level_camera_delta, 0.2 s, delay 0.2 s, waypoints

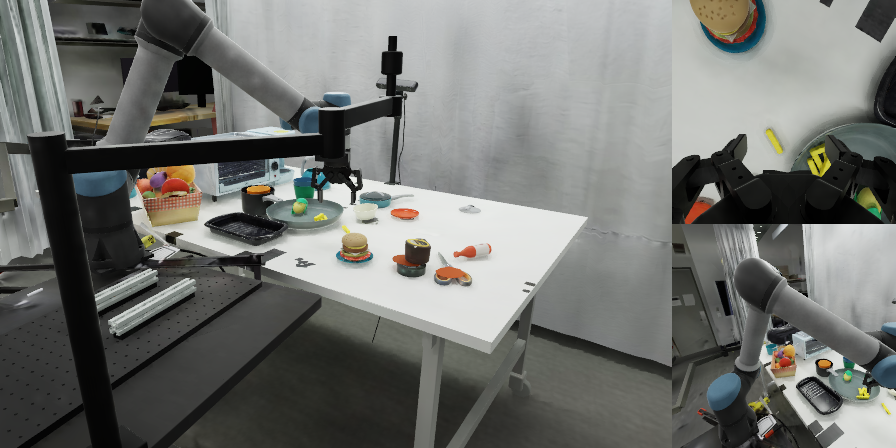R 1 415 1375, -1 100 0, -98 -1 20, 85. Camera 524, 0 33 94, 100 0 0

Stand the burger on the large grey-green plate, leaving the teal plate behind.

R549509344500499500499
